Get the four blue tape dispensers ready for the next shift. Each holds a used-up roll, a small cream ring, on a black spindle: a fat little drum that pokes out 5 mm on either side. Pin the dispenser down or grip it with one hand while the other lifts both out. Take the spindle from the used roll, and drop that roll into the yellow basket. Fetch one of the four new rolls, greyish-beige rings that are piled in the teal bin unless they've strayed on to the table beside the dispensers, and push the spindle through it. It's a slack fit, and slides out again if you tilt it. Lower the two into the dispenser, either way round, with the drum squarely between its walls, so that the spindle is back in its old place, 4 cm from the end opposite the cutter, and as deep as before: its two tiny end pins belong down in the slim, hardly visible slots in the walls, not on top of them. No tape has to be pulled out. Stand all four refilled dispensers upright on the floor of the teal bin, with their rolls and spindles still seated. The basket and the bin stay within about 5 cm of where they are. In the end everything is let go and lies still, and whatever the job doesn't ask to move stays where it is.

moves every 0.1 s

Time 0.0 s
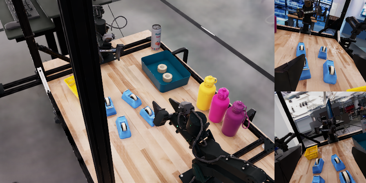C545 R520691426448492585578535552080 L464705505534510407410476464080

R495504508497498495476 L505502494505498501460
R491508517494497491476 L511505488509497502460
R482515532489493483485 L522509478517493504460
R475522544485491476500 L529515470524491506475
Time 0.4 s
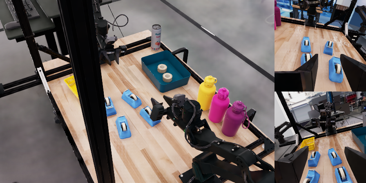C545 R515696435443511581581527553056 L470707499540528413413480454032

R471529551483490472500 L533526465527490506487
R470537552481489471500 L534538465528489506500
R472543551482490472500 L530543469525490506500
R474546549483490473500 L526541473521491505500
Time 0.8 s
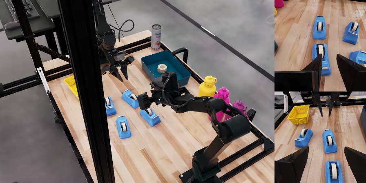C545 R504712456445554564580510560056 L482723486547561436422495438024

R476546544484491475500 L518531482515494504500
R479544541485493478500 L512521488510496502500
R484534529489494484500 L505510494505498501500
R489524520493496489500 L502503498
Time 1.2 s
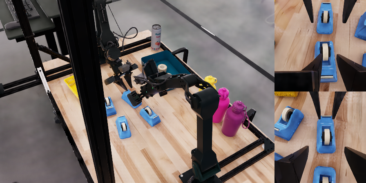C545 R497728470458578547575500566056 L486730482548569447425501433024

R494510509497498495500
R498503503
hold
hold
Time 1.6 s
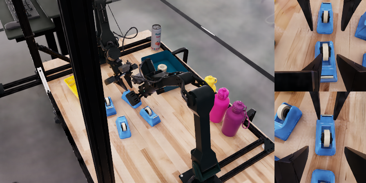C545 R496730471460580545574499568056 L486730482548570447425501433024

hold
R499509504 L502509499
R497518507500499500500 L505518498500499500500
R496522508 L507518496
R496522507500498500500 L507514494
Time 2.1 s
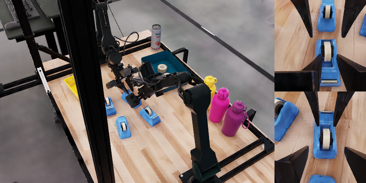C545 R495737473460580545573499568056 L488736481549570447426501433024

R496519505 L505508495500499500492
R497516503 L502504497500499500492
R498508502500500500474 L501502498500500500494
R500503500500500500474 L502501498
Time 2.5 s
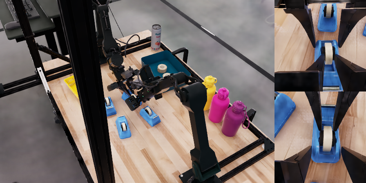C545 R494742475459580544572499569044 L489738480549570448427501432016

R500500500500500500484 L501501499499500500489
R500500500500500500488 L500500499500500500489
R500500500500500500487 L499500500500500500495
R500500500500500500487 L500500500500500500495
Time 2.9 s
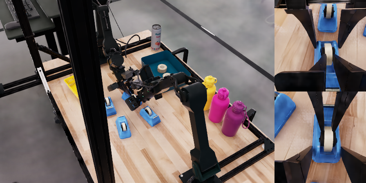C545 R494742475459580544572499569043 L489738479549570448427501432011

L500500500500500500495
L500493501
L501484501
L502473502499500499490
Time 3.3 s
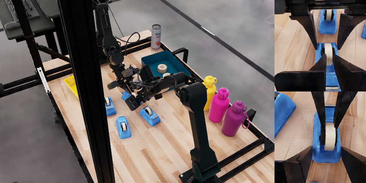C545 R494742475459580544572499569043 L489734480549570448427500432011

L501467503497500498490
R500500500500500500514 L504464508489502490490
R500500500500500500513 L507464514482503484490
R501489499500500500511 L509463517478503480490
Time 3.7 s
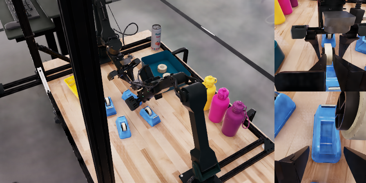C545 R494741474459580544572499569054 L492720483557551435425500434011

R502478497 L508464518478503480490
R504464496500506509479 L506471514482503483490
R506457495498512518478 L504478511486503487490
R507461496497518527487 L502488506492502493490
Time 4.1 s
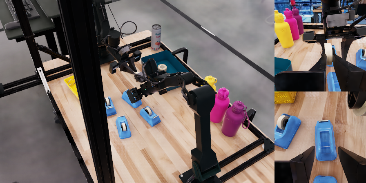C545 R496729474454575547578508562035 L494711488561524425422500437011

R506468497497521532500 L500496502498501498490
R504476499496524536500
R503477501496525539500
R502481503496526540500
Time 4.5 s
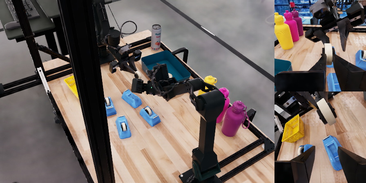C545 R497717473441548565578555530034 L494710489561522424422500438011

R501484504496526540500
R500486506496526539500
R500489507496526540500
R499490508496526539500
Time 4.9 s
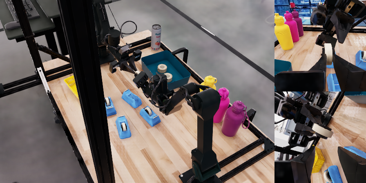C545 R497712476452521585543590502034 L494709489561522424422500438011

R499491507496525538500
R500493506497519529500
R501496504498513520500
R500499502499506509500
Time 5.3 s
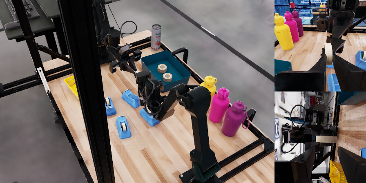C545 R497710478469510595508599492034 L494709489561522424422500438011

R499500500499502503500
hold
hold
hold
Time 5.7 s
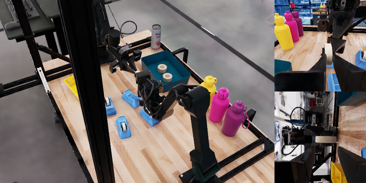C545 R497710478470510595507599492034 L494709489561522424422500438011

hold
R495502506
R491505512
R492505515
R494503515
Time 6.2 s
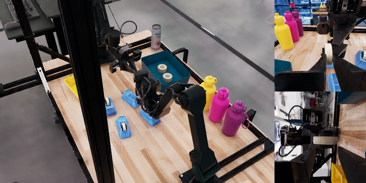C545 R495711483470510595507599492034 L494709489561522424422500438011

R496501511
R497501505
R499501502500500500479
R499501501500500500479
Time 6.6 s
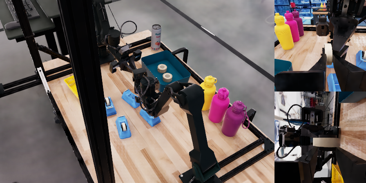C545 R493711485470510595507599492026 L494710489561522424422500437011

R500500500500500500487
R500502500500500499489
R500502500500500499489
R500502500500500500489
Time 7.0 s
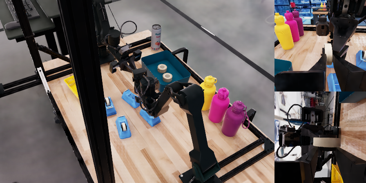C545 R493711485470510595507599492025 L494710489561522424422500437011

hold
hold
hold
hold
L504502504
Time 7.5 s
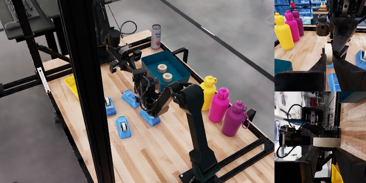C545 R493711485470509595507599493025 L494710489561522424422500437011

L509504508
L513502511
L514501512
L498501522
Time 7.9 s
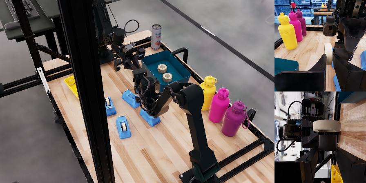C545 R494712485470510595507599492025 L498709493561521424422500437011

L482500531
R501499499503497493490 L459504522508500506490
R501500498506495486490 L444507509515500512490
R502500496510492478490 L435512497520500517490
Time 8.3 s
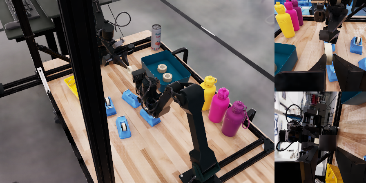C545 R494712485466509594520598498025 L481711500557538427421501438011

R502499495512491474490 L434512491522499519490
R503499495513490472490 L433514488521499518490
R502500495513490471490 L433518488521500517490
R502499496513490472490 L435524488519500516490
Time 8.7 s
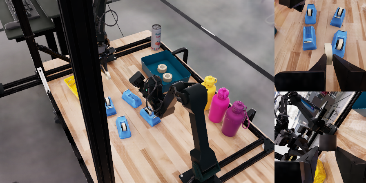C545 R495712483456508589554582519025 L454717495545569443421500438011

R502499496513489472490 L436527487518500515490
R502500495513489471490 L439530489517500514490
R502499495513490471490 L442529489517500513490
R502500495513490472490 L457522492513500510490
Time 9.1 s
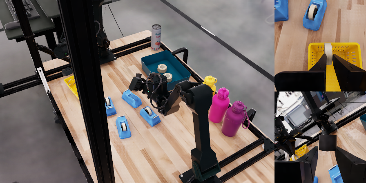C545 R496712481446513583576550541025 L430727491530587461422500438011

R503500496513490472490 L470515495508500507490
R502501495513489472490 L487508498504500503519
R502500495513490472490 L496503500501500501519
R502500497511492477490 L501501501500500500516
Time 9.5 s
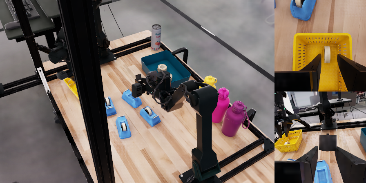C545 R497712479440521577580511559025 L425730490526590466422499438027

R502499497509493482490
R501499498504496491490
R500499500502499497490
hold
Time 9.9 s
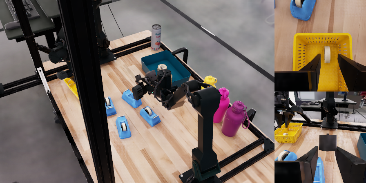C545 R497712479439524576578499563025 L425730490526590466422499438028

hold
hold
hold
L510498503501500500537
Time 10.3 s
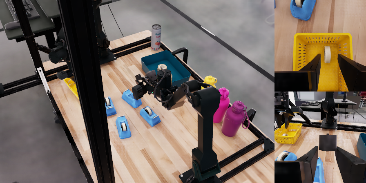C545 R497712479439524576578499563025 L426730490526590466422499438034

L520496505502500501537
L539492510504500502525
L552489514505500503506
L560487517506500504500
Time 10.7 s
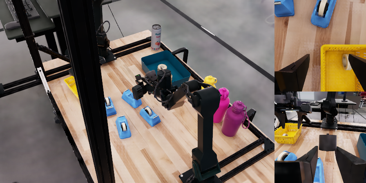C545 R497712479439524576578499563025 L442727494523593471422500437064

L561486517506501504500
L562487518506501504500
L562488517506501504500
L562490517506500504500
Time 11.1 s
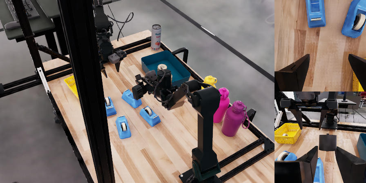C545 R497712479439524576578499563025 L464722500518596478422501438064

L563492518506500504500
L563496518506500504500
L563498518505500504500
L563501517505501504500
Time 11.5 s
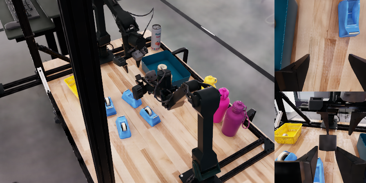C545 R497712479439524576578499563025 L493720508512599487422501437064

L563502517505501504500
L563505517506501503500
L562506517506500503500
L562508518505500504500
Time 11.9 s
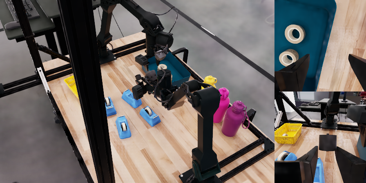C545 R497712479439524576578499563025 L518722514506600494422501438064

L562508518505500504500
L549519514504500503500
L536530509503500502500
L519532504
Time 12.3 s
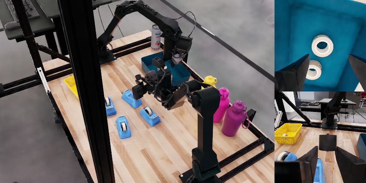C545 R497712479439524576578499563025 L536731519502600499422501438064

L507528501
L500515500
L499506500
hold
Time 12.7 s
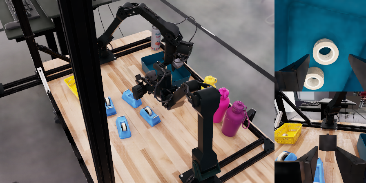C545 R497712479439524576578499563025 L537737519502600500422501438064

hold
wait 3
L501508503
L501515506
L501518504
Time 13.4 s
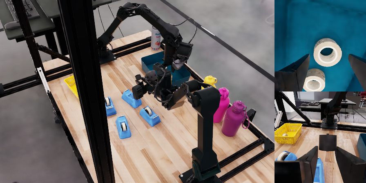C545 R497712479439524576578499563025 L537740520502600500422501438064

L501518501
L500510499500501500473
L500504499500501500473
L500500500500500500483
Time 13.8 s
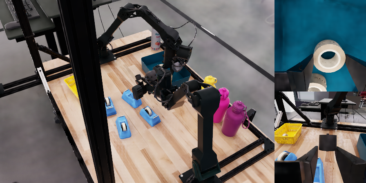C545 R497712479439524576578499563025 L537744520501600500421501438051

L500500500500500500488
L500500500500500500488
L500500500500500500488
L500489500
L499479500
L498459499
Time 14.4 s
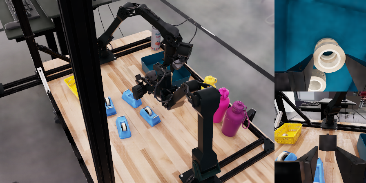C545 R497712479439524576578499563025 L537738520502600500421501438051

L495447498499500499490
L480447487493500494490
L464457478488500491490
L456465469485501488490
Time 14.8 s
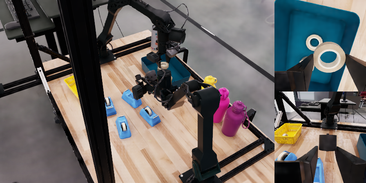C545 R497712479439524576578499563025 L527719515510599489421502438051

L453470468484500487490
L451472467483500487490
L451471467482500487490
L454474468484500488490
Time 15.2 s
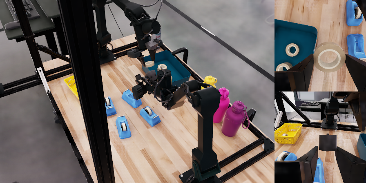C545 R497712479439524576578499563025 L508707502528590466421501438051

L456478469486500490490
R494499505 L464489473490500493490
R490499512 L471497475492500495490
R488500514 L478503480495500497490
